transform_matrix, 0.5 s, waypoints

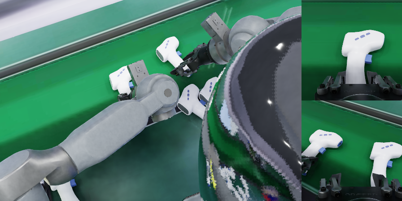R 579 -184 82, 50 35 -80, 54 -84 -3, 61. L 581 -26 1, 59 9 -80, 14 -99 -1, 41. Camera -45 121 971, 51 -18 -84, -33 -94 0
right matrix: 0.677 0.544 0.497 0.579 0.419 -0.839 0.347 -0.184 0.605 -0.027 -0.796 0.082; gripper: 0.061
left matrix: 0.793 0.138 0.594 0.581 0.107 -0.990 0.088 -0.026 0.600 -0.006 -0.800 0.001; gripper: 0.041

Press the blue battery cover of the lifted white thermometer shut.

right matrix: 0.587 0.616 0.525 0.536 0.423 -0.786 0.451 -0.141 0.690 -0.043 -0.722 0.084; gripper: 0.000
left matrix: 0.793 0.139 0.593 0.580 0.107 -0.990 0.089 -0.026 0.600 -0.007 -0.800 0.015; gripper: 0.000
